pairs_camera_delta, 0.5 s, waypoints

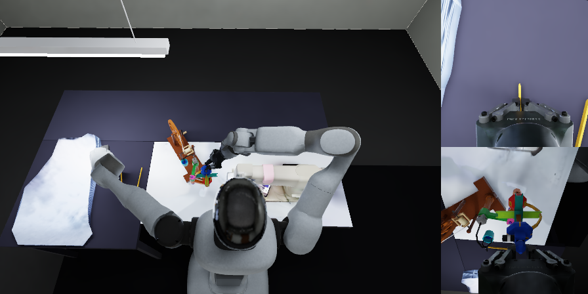R -68 97 1187, -52 43 74, 6 88 -47, 19. L -625 151 1546, -4 34 94, 97 -21 11, 3. Camera 1427, 0 -50 -87

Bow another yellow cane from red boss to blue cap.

R: position x=+0 y=-1 z=+1 rotation rx=+0.5 ry=-10.0 rz=-19.7 grip=-19 | L: position x=+12 y=-21 z=-48 rotation rx=+3.8 ry=+1.2 rz=-1.0 grip=-3
